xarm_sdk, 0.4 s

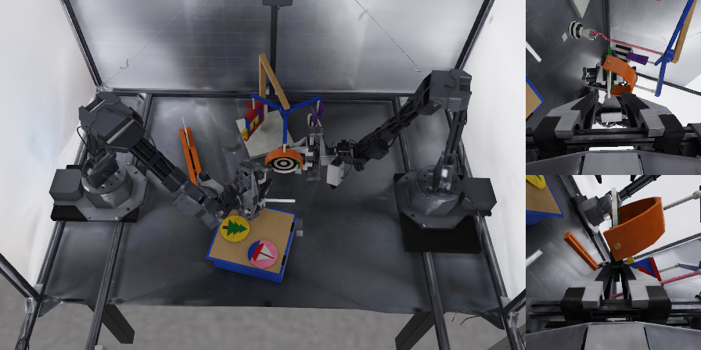R 49 -34 175, -1 100 -1, 37 1 93, 8. L -55 7 218, 77 -55 -32, 38 -1 93, 33. Camera -742 4 1206, 57 1 -82, 3 -100 0
right.set_servo_cartesian([48.7, -33.5, 175.1, 90.8, -21.7, 180.0])
right.set_gripper_position(117)
left.set_servo_cartesian([-55.5, 7.2, 217.8, 108.9, 11.5, 58.3])
left.set_gripper_position(493)

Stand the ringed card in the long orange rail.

right.set_servo_cartesian([48.4, -36.5, 175.8, 90.9, -21.4, 180.0])
right.set_gripper_position(0)
left.set_servo_cartesian([-48.8, -2.5, 211.4, 107.8, 11.5, 59.0])
left.set_gripper_position(385)
